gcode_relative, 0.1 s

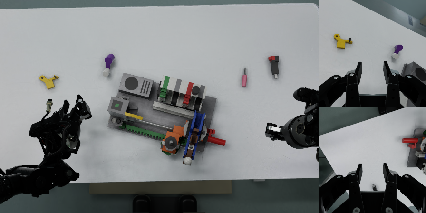R 312 -302 213, 2 1 -100, 27 96 1, 46. L 445 285 99, 81 1 -59, 25 -91 33, 44. Camera 186 27 1243, 21 0 -98, -1 -100 0

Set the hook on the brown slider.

T1 G91 G1 X0.0 Y0.0 Z0.0 A0.0 B0.0 C0.0 S45.5
T2 G91 G1 X1.6 Y11.9 Z-10.6 A3.6 B0.5 C1.1 S43.8
